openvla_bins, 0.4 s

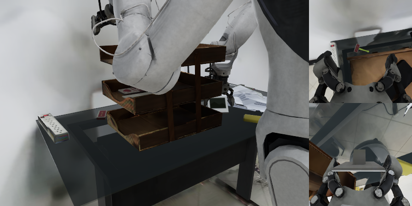R 280 16 1057, 0 92 39, 100 -1 2, 110. L -153 -262 854, -34 32 89, 91 -15 40, 120. Camera 389, -1 -95 -32

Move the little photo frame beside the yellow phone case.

129 123 126 128 128 128 153 128 128 128 128 128 128 255
